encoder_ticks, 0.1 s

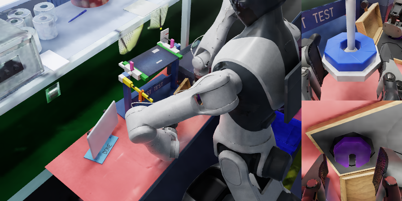R joints 22 -71 -63 -106 -94 -32 0, 311 -161 30, 0 1 -100, 11 99 1, 61. L joints 27 -48 46 -92 20 22 71, 303 85 116, 60 -79 7, -80 -61 0, 68. Camera -311 890 1140, 49 -52 -69, -73 -69 0
2300,1238,1337,837,982,1679,2053,61,2356,1503,2572,1000,2274,2302,2852,68

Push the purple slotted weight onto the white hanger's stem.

2294,1228,1337,844,983,1674,2055,30,2356,1503,2572,1000,2274,2302,2852,52
